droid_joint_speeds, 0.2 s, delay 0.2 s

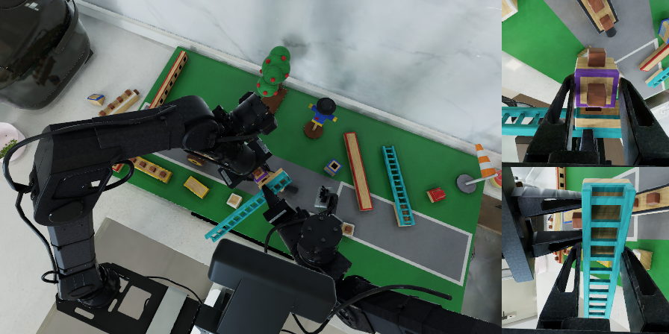R joints 58 99 -41 -44 -15 60, 293 17 185, 59 65 -48, -5 -56 -82, 31. L joints -40 108 -99 48 -4 -93, 331 59 175, 9 -41 -91, 80 -51 31, 31. Camera 179 19 740, 27 10 -96, 35 -94 0

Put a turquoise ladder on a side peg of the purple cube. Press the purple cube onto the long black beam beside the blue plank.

[-0.02, 0.07, -0.05, -0.02, 0.02, -0.01, 1.00, -0.02, 0.01, -0.03, 0.02, -0.01, 0.00, 1.00]
